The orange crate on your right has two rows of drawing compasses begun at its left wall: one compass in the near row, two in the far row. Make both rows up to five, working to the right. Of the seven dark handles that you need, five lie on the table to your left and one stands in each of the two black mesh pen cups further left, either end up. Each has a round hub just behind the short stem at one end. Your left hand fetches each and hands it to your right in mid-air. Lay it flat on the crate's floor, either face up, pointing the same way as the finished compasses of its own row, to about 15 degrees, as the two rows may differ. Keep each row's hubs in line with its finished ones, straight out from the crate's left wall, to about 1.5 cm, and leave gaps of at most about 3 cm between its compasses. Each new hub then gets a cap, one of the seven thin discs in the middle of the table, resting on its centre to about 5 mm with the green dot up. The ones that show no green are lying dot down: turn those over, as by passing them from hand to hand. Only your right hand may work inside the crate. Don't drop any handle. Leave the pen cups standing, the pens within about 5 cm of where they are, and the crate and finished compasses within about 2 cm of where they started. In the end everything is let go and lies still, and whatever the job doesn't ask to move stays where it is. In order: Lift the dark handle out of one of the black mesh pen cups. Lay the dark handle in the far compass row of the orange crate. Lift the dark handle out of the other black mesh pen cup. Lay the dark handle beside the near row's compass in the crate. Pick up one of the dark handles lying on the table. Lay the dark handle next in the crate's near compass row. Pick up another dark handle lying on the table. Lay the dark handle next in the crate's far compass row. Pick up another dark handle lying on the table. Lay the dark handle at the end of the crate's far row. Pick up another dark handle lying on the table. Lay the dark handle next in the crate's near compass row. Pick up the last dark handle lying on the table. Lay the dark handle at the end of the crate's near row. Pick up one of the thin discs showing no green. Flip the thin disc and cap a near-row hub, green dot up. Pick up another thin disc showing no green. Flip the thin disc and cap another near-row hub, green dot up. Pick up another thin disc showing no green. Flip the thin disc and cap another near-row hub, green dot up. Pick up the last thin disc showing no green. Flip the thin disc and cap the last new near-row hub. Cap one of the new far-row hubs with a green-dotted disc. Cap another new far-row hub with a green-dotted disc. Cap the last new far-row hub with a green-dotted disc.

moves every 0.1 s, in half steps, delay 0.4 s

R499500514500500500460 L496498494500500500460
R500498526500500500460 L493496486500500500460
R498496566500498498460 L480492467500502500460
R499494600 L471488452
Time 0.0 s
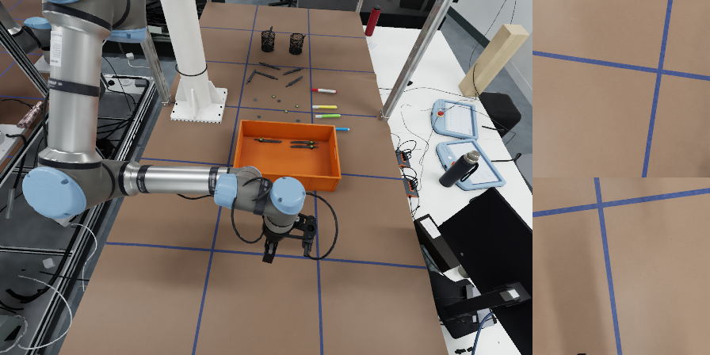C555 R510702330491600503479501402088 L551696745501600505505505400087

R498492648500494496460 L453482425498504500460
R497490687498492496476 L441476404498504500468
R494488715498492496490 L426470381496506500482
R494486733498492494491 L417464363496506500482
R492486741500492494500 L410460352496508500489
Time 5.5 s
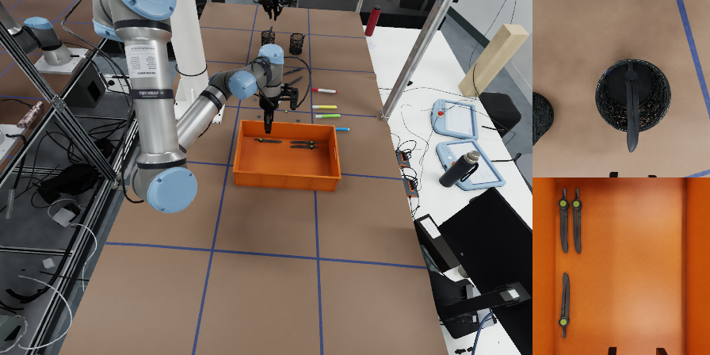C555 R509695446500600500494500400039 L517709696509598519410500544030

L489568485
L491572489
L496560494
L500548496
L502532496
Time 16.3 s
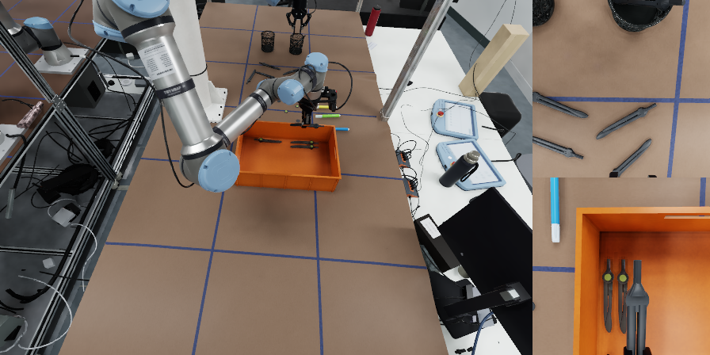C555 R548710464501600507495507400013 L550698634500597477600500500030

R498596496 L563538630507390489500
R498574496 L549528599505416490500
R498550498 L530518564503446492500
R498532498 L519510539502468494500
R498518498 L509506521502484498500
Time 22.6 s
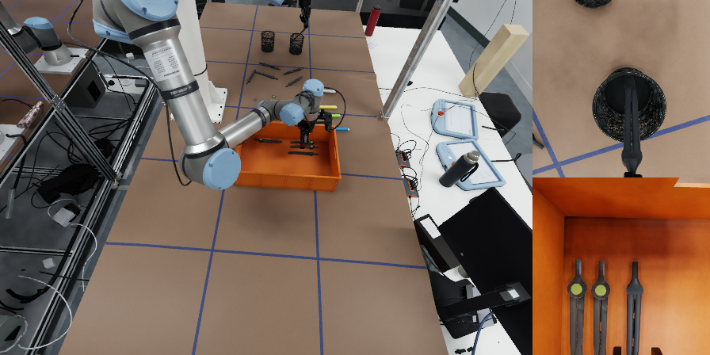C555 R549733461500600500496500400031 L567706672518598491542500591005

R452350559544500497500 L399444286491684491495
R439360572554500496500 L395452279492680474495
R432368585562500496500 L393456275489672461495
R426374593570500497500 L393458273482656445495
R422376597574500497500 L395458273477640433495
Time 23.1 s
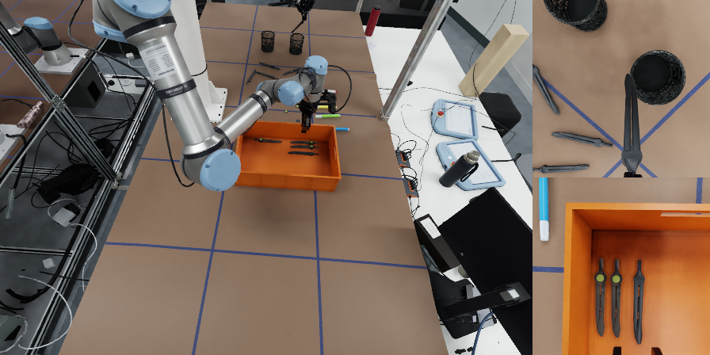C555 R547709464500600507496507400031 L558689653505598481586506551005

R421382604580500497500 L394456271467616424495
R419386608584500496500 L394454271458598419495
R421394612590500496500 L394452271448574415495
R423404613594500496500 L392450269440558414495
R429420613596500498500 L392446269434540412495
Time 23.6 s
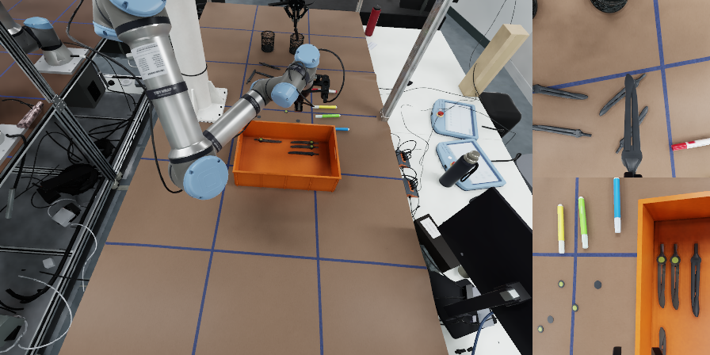C555 R537690478503592539496539408031 L543683619505596471593485467005

R436430615600500497500 L392444269428528411495
R442440614602500497500 L390442271422514409495
R446444616602498497500 L391440275416502409495
R452450616598498497500 L393444283414490414495
R455456613592498498500 L396446291412480418495
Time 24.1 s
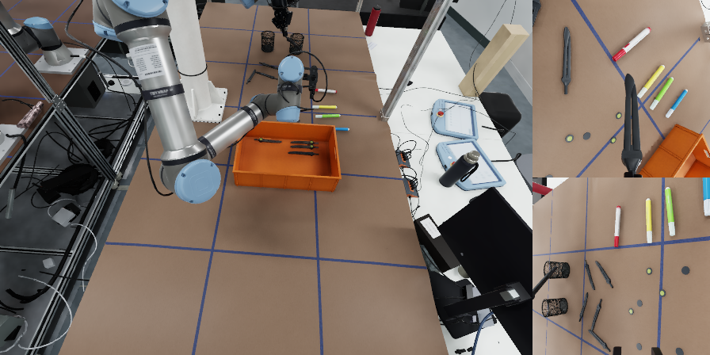C555 R527675495506565575497576435031 L528677584528577442557438446005

R465464607574498499500 L413458311428478437495
R475474598556500498500 L429472332445478454495
R486482587536500500500 L451486369464484472495
R493490579522500501500 L467494396481488485495
R498494564512500501500 L481498431489494493495
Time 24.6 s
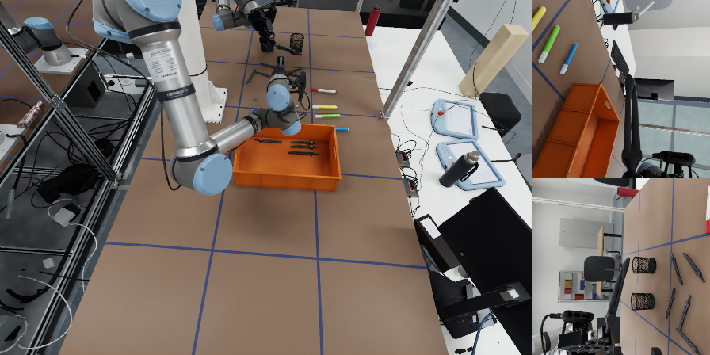C555 R520668513506520598500598480031 L513668549552525418515403480005

R501498550 L489500457496496498495
R500498532 L494500476
R501500520 L495500488
R501500510 L498500494
R500500506 L498502496
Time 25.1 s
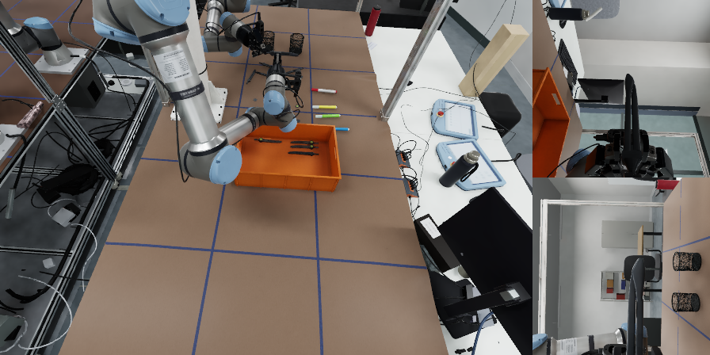C555 R518665526506501600500600499031 L506665530560501420500400499005

L498502496
hold
hold
hold
hold
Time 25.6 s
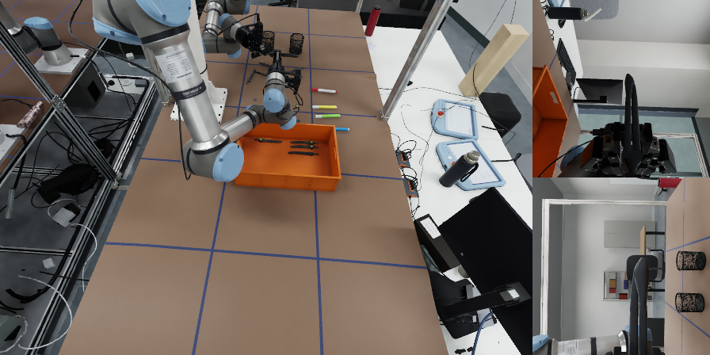C555 R518665529506500600500600500031 L505665528561500421500400500005

hold
R502500496
R505502492
R505502492
R505502492
R506502494
R504502494
R502502496
hold
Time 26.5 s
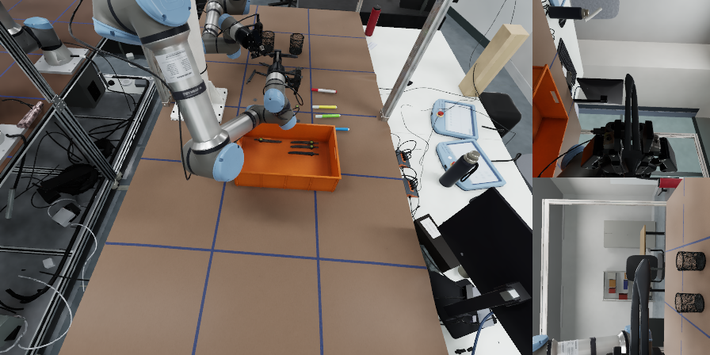C555 R518665529506500600500600500031 L505665527561500421500400500005

hold
R500500500500500500470
R500500500500500498470
R500500500500500498470
hold
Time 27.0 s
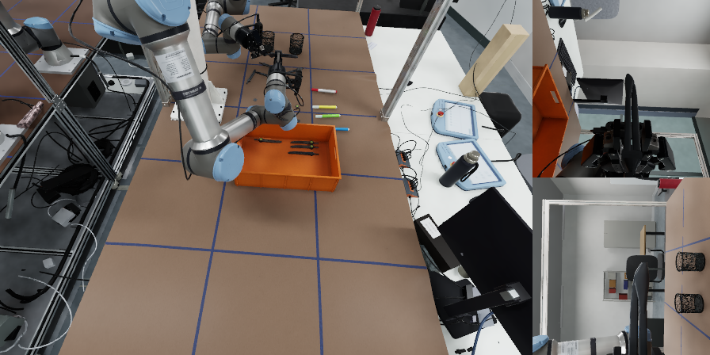C555 R518665528506500600500600500031 L505665527561500421500400500005

R500500500500500500480
R500500500500500500488
R500500500500500500488
R500498500500500500488 L500500500500500500525
L500500500500500500525
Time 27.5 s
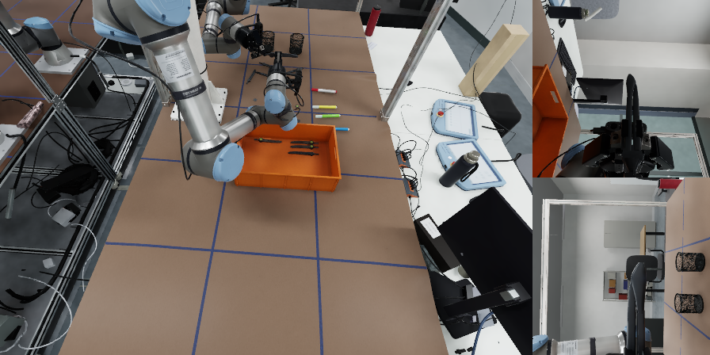C555 R518665528506500600500600500013 L505665527561500421500400500005

R499498490 L497500512500500500525
R499498478 L494500526500500500525
R494504446490500501490 L486510561506504498517
R490508416480500501490 L480520594514508495500
R486520381446500504490 L479550634533518490500
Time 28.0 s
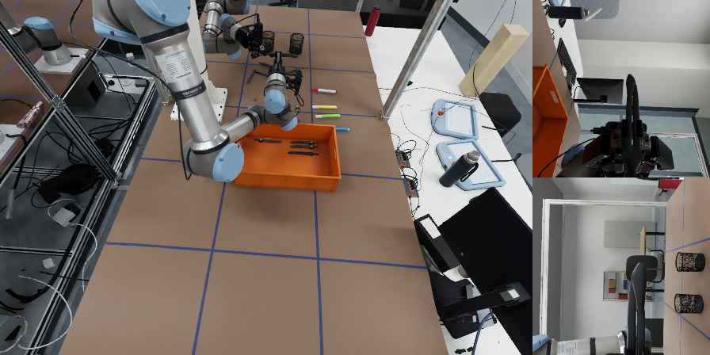C555 R518665528506500600500600500013 L505665527561500421500400500009

R482532353416500506490 L481576664553528486500
R479550333388500508490 L486600685571536485500
R476558329376500508490 L489616701581542485500
R476550357396500507490 L493592657565532490500
R470568350396498509490 L493598663570534493500
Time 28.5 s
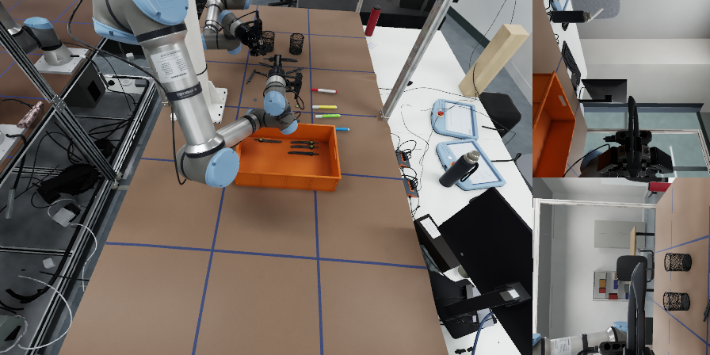C555 R518666519506509599500600490013 L503668538558504419498400493030

R465590338392498509490 L493602667572536495500
R463616330396498509490 L492614685582540498500
R460638324400498509490 L493624701590542502500
R460658324408498508490 L492628713595544506500
R459670332416496508490 L491630719597542510500
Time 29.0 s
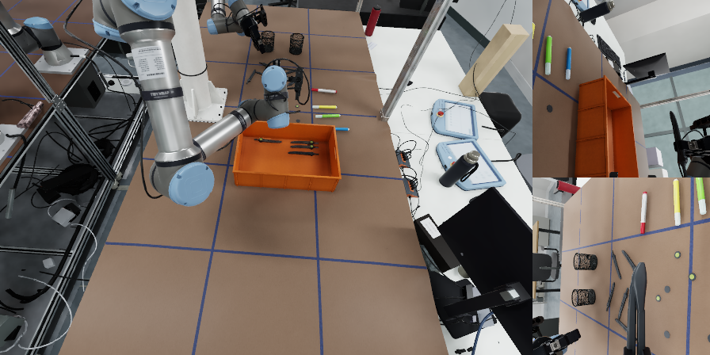C555 R516675497506561579498579439013 L502683564544531416486410459030

R463680366432496507490 L491630723599542513500
R471684396446496504490 L491630725601540517500
R480686441462498503490 L491628725602538521500
R486688475476498502490 L491626723602534525500
R492676501486500501490 L490612705594528526500
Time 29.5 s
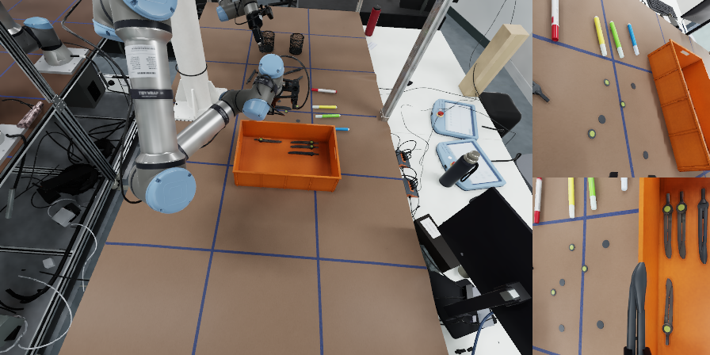C555 R511695473503591541495541409013 L501702593527568432474437427030

R495662518494500500490 L490602685586524524500
R497630522 L492576645567518520500
R499600520 L493556607551514517500
R499566516 L497536568533508510500
R499538510 L499522540518504507500
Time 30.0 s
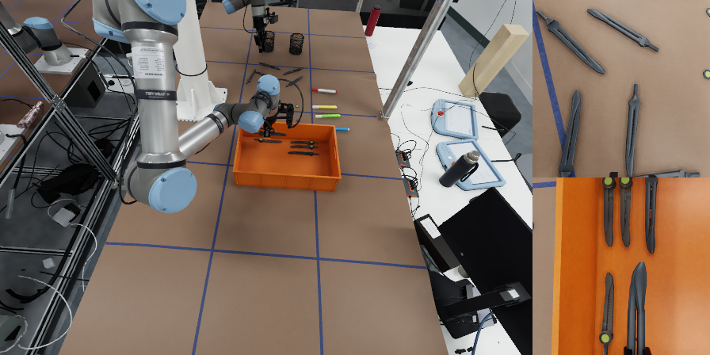C555 R508723464502597523496523403013 L500722626509596473462479410030

R499520508 L499512522510502503500
R498510504 L501506510
R498506504 L500504504
R498504504
hold
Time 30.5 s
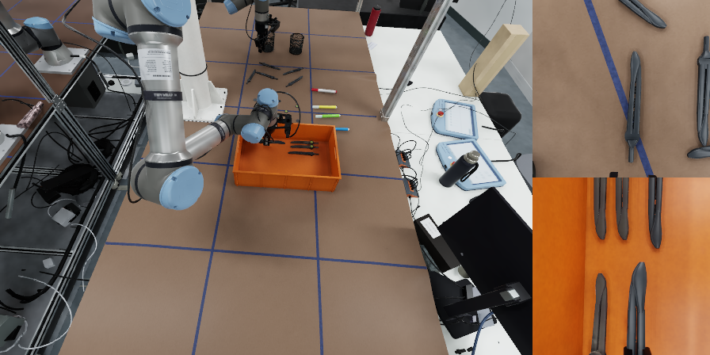C555 R508737466502598522496522403013 L500730642501600498457499410030

hold
hold
hold
hold
hold
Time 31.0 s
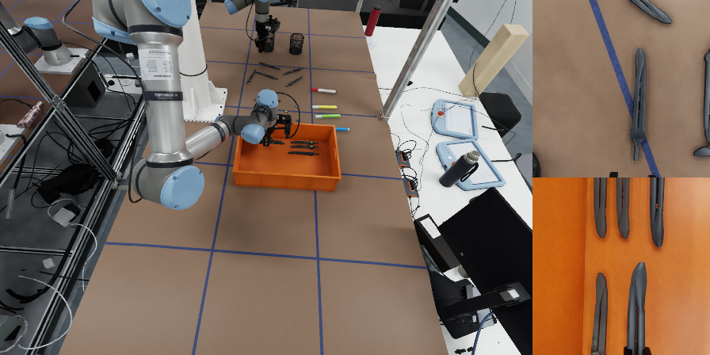C555 R508738467502598522496522403013 L500731643500600500456500410030

R500506500 L507508491
R500514504498500500490 L515516487
R499532508496500500490 L540542469
R497550512494500500490 L561564456500502500500
R497554510 L567582453
R499552508 L565594456
R498544504 L548582467
R500534502 L531568478
R500524500 L517550489
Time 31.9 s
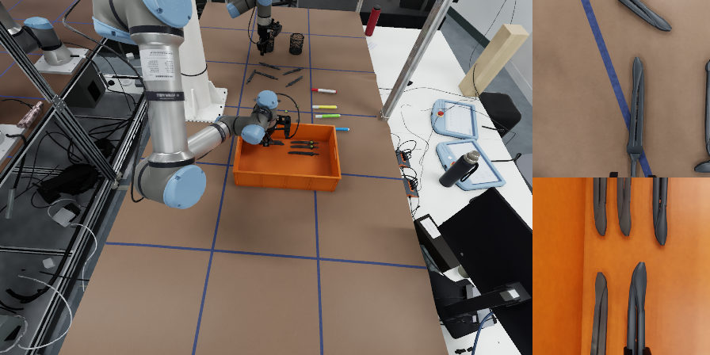C555 R508741468501598521496521402013 L504735640500600500456500410030

R500514500 L508538493
R500508500 L502524498
L500516500
L500508500
L500504500
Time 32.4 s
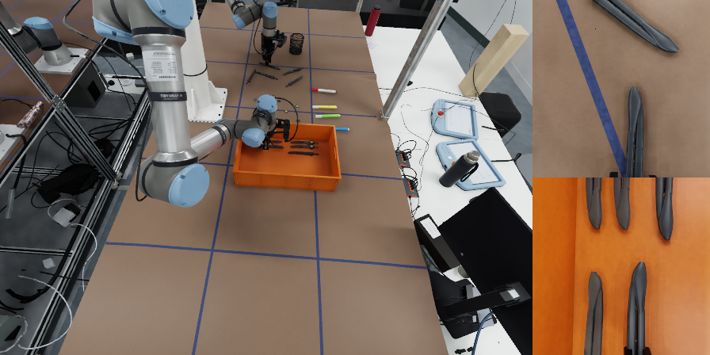C555 R508747468501598519496519402013 L510747635500600500456500410030

hold
hold
L500502500
hold
hold
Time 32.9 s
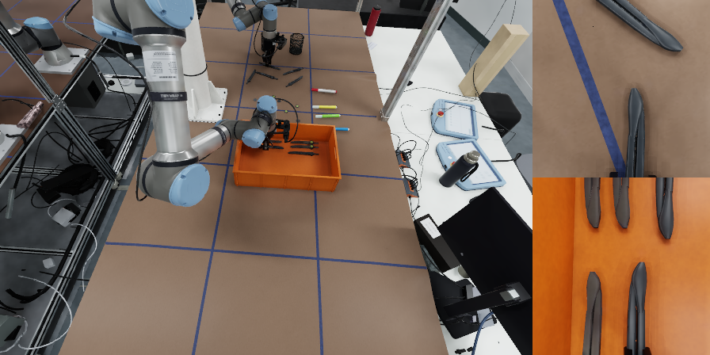C555 R508748468501598519496519402013 L511749635500600500456500410030

hold
hold
L500502500
hold
hold
hold
hold
hold
L500502500
hold
hold
hold
hold
hold
L500502500
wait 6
L500498500
hold
L500496500
L500496500
L500496500
hold
hold
hold
hold
hold
R500500500500500500518 L500500502500502500470
R500500500500500500518 L500500502500502500470
R500490498500500500518 L500500502500500500470
R500482496500500500518
R499458492500500500515 L500488500500500500481
R499438486 L500476500500500500488
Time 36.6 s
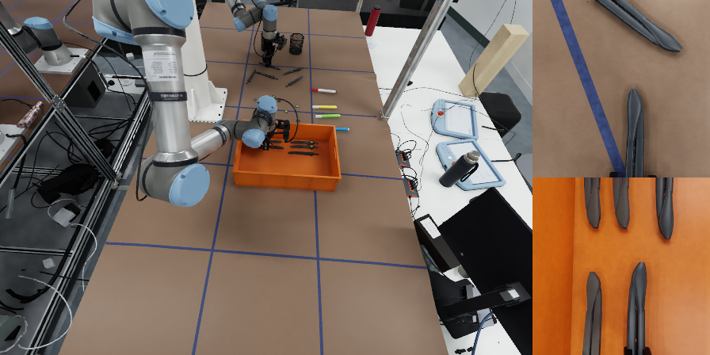C555 R508748468501598519496519402013 L511749635500600500455500410030

R499404478 L499442490496498500488
R498376472 L501412480490498501488
R498348466 L504386436472492504490
R498328464 L507368397454488505490
R503316478508500499500 L508358357436484508490
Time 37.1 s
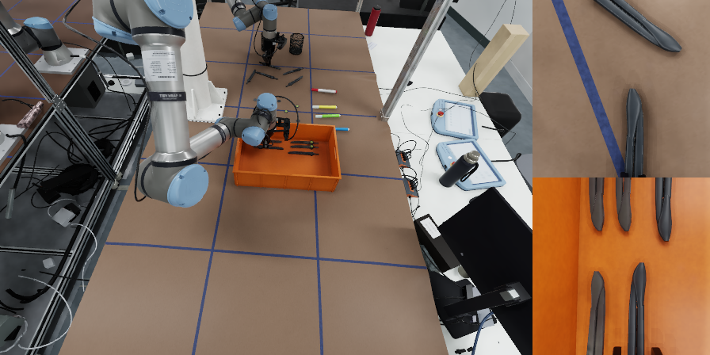C555 R508742468501598520496520402031 L511748635500600500455500411012

R508310493514500499500 L511354331422482509490
R518314527528500498500 L511352313417480512490
R528320556538500499500 L513350307413480514490
R538332586550500499500 L513352307413482516490
R543338607558502496500 L511352307411482518490
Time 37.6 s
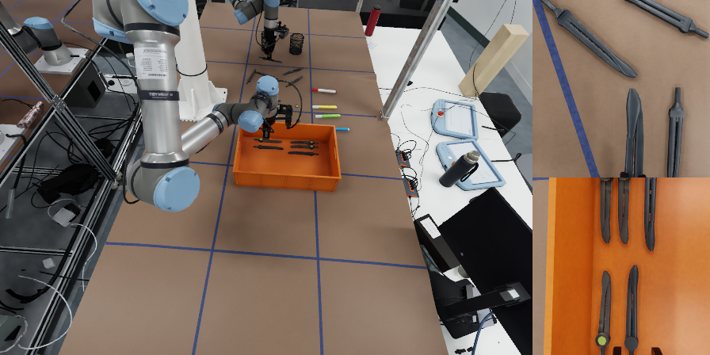C555 R508721464501598520496520402031 L511732624499599483460484410012

R548346623568502495500 L511350307411484520490
R551354631576502495500 L511350307411486522490
R549368639588500496500 L511350307412488526490
R548378645598500495500 L511350307410488526490
R542398642606498495500 L511350307410490528490
